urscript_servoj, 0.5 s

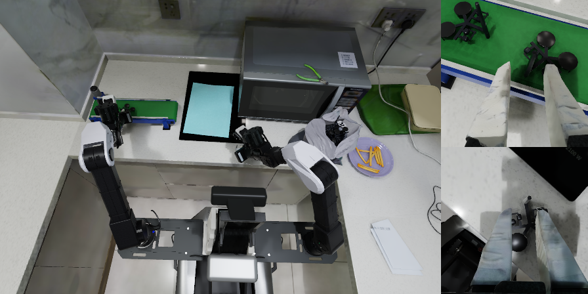R joints 38 124 -58 -15 0 0, 364 -35 60, 51 40 -76, 62 -79 0, 23. L joints 17 129 -60 -36 -3 -2, 491 491 111, 83 24 -51, 28 -96 0, 28. Camera -105 49 970, 46 0 -89, 3 -100 2
servoj([0.6666, 2.1584, -1.0152, -0.2666, 0.0051, 0.0064]) # right
rq_move(196) # right
servoj([0.3033, 2.2590, -1.0405, -0.6292, -0.0438, -0.0317]) # left
rq_move(185) # left

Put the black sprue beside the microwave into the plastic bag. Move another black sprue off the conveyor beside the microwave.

servoj([0.6677, 2.2257, -1.0913, -0.2432, 0.0002, 0.0078]) # right
rq_move(194) # right
servoj([0.2988, 2.3087, -1.0783, -0.6539, -0.0386, -0.0294]) # left
rq_move(187) # left
